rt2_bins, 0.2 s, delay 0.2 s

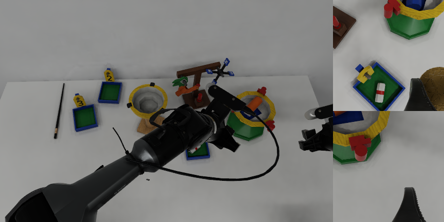R 296 -339 189, 61 -8 -78, 16 -96 22, 46. L 299 -76 222, 38 -44 -81, -72 -70 4, 38. Camera 18 67 782, 52 -2 -86, -4 -100 0

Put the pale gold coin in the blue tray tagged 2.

0 128 128 128 128 128 128 138 161 158 131 124 130 163 170
